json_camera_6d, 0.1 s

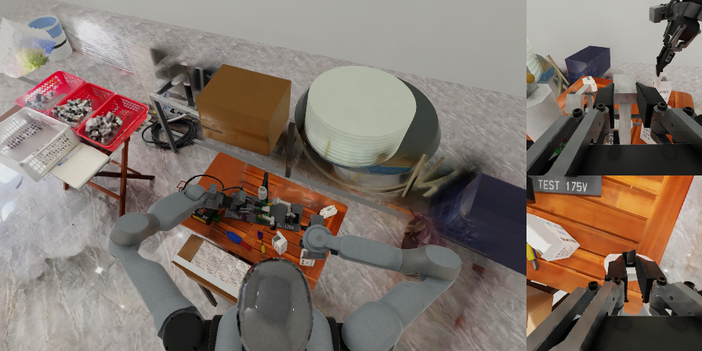R 188 289 1270, 6 30 95, 99 11 -9, 14. L 10 140 1283, 97 20 10, -12 83 -54, 24. Camera 1338, -2 -57 -82
{"right": {"position": [0.188, 0.289, 1.270], "rotation": [0.135, -0.948, 0.289, 0.989, 0.112, -0.094], "gripper": 0.014}, "left": {"position": [0.010, 0.140, 1.283], "rotation": [0.190, -0.519, -0.833, -0.117, 0.831, -0.544], "gripper": 0.024}}

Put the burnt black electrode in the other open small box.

{"right": {"position": [0.188, 0.310, 1.287], "rotation": [0.127, -0.947, 0.294, 0.990, 0.105, -0.091], "gripper": 0.000}, "left": {"position": [0.010, 0.139, 1.283], "rotation": [0.189, -0.518, -0.834, -0.116, 0.831, -0.543], "gripper": 0.000}}
